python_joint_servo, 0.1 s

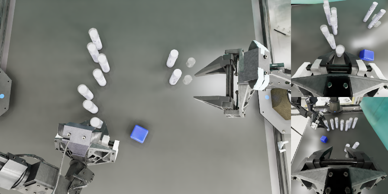R joints 4 -32 68 62 -9 -57, 6 -156 153, 7 85 -52, 100 -8 0, 49. L joints -36 26 17 45 77 -137, -83 107 54, 74 -15 -65, -20 -98 0, 22. Camera -137 -3 677, 21 -3 -98, 1 -100 4
right.servo_j([0.076, -0.561, 1.186, 1.079, -0.154, -0.991])
right.gripper.move(0.049)
left.servo_j([-0.623, 0.450, 0.300, 0.787, 1.344, -2.389])
left.gripper.move(0.022)

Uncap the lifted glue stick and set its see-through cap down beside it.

right.gripper.move(0.050)
left.servo_j([-0.655, 0.363, 0.261, 0.782, 1.436, -2.281])
left.gripper.move(0.012)
